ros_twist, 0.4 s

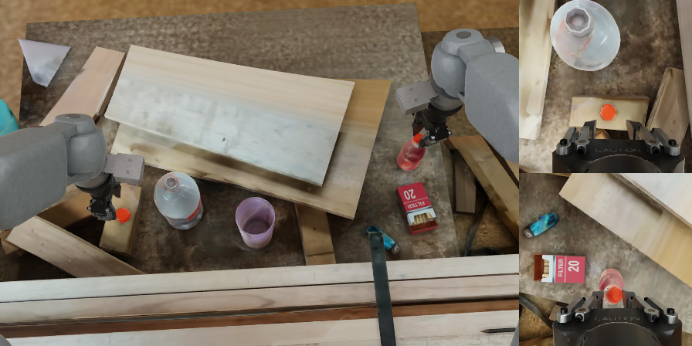R 594 -320 128, 0 0 -100, 97 24 0, 27. L 498 280 109, -1 0 -100, -99 16 1, 43. Camera 111 25 1297, 35 -2 -94, -6 -100 0

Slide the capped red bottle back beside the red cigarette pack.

right_twist: {linear: {x: 0.001, y: -0.001, z: 0.003}, angular: {x: -0.01, y: 0.00, z: 0.00}}
right_gripper: {position: 0.048}
left_twist: {linear: {x: 0.003, y: 0.002, z: -0.054}, angular: {x: 0.00, y: 0.00, z: 0.00}}
left_gripper: {position: 0.042}
